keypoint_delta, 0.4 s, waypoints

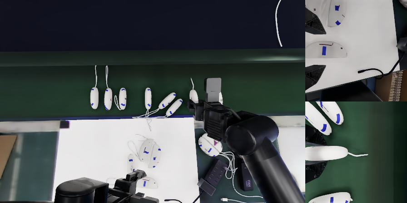R 200 713 144, -1 91 42, 100 0 3, 29. L -25 700 -184, 37 93 -5, -13 0 -99, 62. Camera 752, 2 98 20, 100 -2 0

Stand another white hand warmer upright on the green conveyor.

R498524516482500500518500500 L500532502501500504499500496
